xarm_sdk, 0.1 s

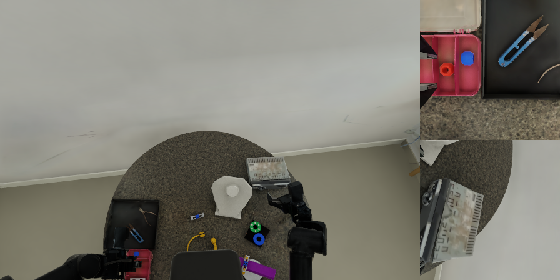R 462 -330 171, 78 22 -58, 27 -96 0, 107. L 196 281 94, 9 -17 -98, -4 -98 17, 29. Camera 48 -6 1388, 48 -3 -88, -4 -100 1
right.set_servo_cartesian([461.5, -329.8, 170.9, 179.9, -54.6, 15.9])
right.set_gripper_position(850)
left.set_servo_cartesian([195.9, 280.7, 93.7, 170.1, -5.7, -1.4])
left.set_gripper_position(235)

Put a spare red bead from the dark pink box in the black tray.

left.set_servo_cartesian([197.0, 277.0, 89.0, 170.1, -8.6, -1.9])
left.set_gripper_position(241)
